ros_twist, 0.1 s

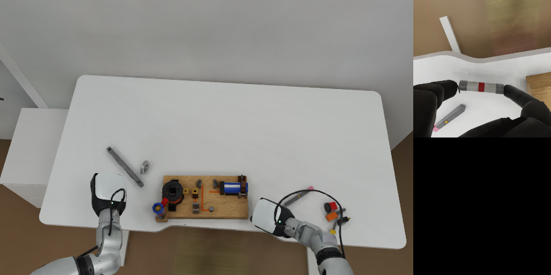R 279 -227 43, 22 -14 -97, 29 95 -7, 57, tips -9 73 196, -14 149 199, -17 98 120, -37 101 116, -58 103 121. L 335 250 168, 34 36 -87, 94 -17 29, 50, tips -6 71 202, -4 136 206, 5 92 124, 26 97 121, 46 101 126. Camera -3 -30 1193, 45 0 -89, 0 -100 0

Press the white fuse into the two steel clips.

right_twist: {linear: {x: 0.000, y: -0.005, z: 0.003}, angular: {x: 0.00, y: 0.00, z: 0.00}}
right_gripper: {position: 0.010}
right_thumb: {thumb_x: 0.000, thumb_y: 0.000, thumb_z: 0.000}
right_index: {index_x: 0.000, index_y: 0.000, index_z: 0.000}
right_middle: {middle_x: 0.000, middle_y: 0.000, middle_z: 0.000}
right_ring: {ring_x: 0.000, ring_y: 0.000, ring_z: 0.000}
right_little: {little_x: 0.000, little_y: 0.000, little_z: 0.000}
left_twist: {linear: {x: 0.000, y: 0.000, z: 0.000}, angular: {x: 0.00, y: 0.00, z: 0.00}}
left_gripper: {position: 0.053}
left_thumb: {thumb_x: 0.000, thumb_y: 0.000, thumb_z: 0.000}
left_index: {index_x: 0.000, index_y: 0.000, index_z: 0.000}
left_middle: {middle_x: 0.000, middle_y: 0.000, middle_z: 0.000}
left_ring: {ring_x: 0.000, ring_y: 0.000, ring_z: 0.000}
left_little: {little_x: 0.000, little_y: 0.000, little_z: 0.000}
